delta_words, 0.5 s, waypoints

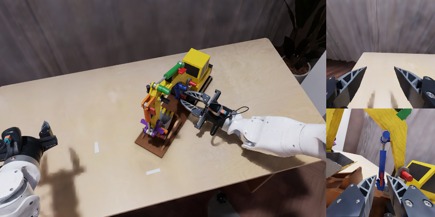R 80 725 505, -85 0 53, 50 -34 80, 25. L -361 619 326, -28 43 86, 95 0 31, 68. Camera 819, 0 84 54, 100 0 0

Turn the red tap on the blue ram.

R right 15 down 1 near 13 tipaway 0 open 1 L right 0 open 1
